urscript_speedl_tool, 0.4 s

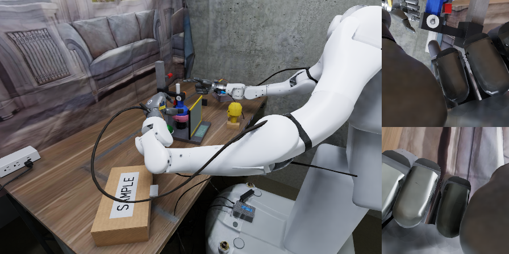R -6 358 1102, -83 -18 -53, 56 -39 -73, 94, tips -56 -109 234, -58 -224 233, -13 -140 136, 7 -140 130, 21 -146 122. L -61 337 718, 44 63 65, -68 -24 69, 52, tips -64 141 221, -66 204 221, -25 149 130, -6 151 126, 10 156 118. Camera 546, 0 51 86, 100 0 0

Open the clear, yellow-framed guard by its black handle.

speedl(in_tool([0.000, 0.000, 0.000, 0.00, 0.00, 0.00]), a=5) # right
rq_move(0) # right
set_thumb([0.000, 0.000, 0.000]) # right
set_index([0.000, 0.000, 0.000]) # right
set_middle([0.000, 0.000, 0.000]) # right
set_ring([0.000, 0.000, 0.000]) # right
set_little([0.000, 0.000, 0.000]) # right
speedl(in_tool([-0.082, 0.001, 0.105, 0.15, 0.63, 0.17]), a=5) # left
rq_move(119) # left
set_thumb([0.000, 0.000, 0.000]) # left
set_index([0.000, 0.000, 0.000]) # left
set_middle([0.000, 0.000, 0.000]) # left
set_ring([0.000, 0.000, 0.000]) # left
set_little([0.000, 0.000, 0.000]) # left
